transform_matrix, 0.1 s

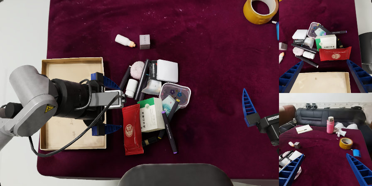R 343 -322 246, 94 24 -26, 25 -97 -1, 102. L 310 80 199, 3 -60 -80, -100 -2 -2, 102. Camera 127 18 1151, 23 -1 -97, -2 -100 0
right matrix: 0.249 0.249 0.936 0.343 0.057 -0.968 0.243 -0.322 0.967 -0.007 -0.256 0.246; gripper: 0.102
left matrix: 0.008 -1.000 0.030 0.310 -0.802 -0.024 -0.596 0.080 0.597 -0.019 -0.802 0.199; gripper: 0.102

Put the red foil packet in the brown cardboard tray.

left matrix: -0.018 -1.000 -0.008 0.305 -0.838 0.020 -0.545 0.090 0.545 -0.003 -0.838 0.190
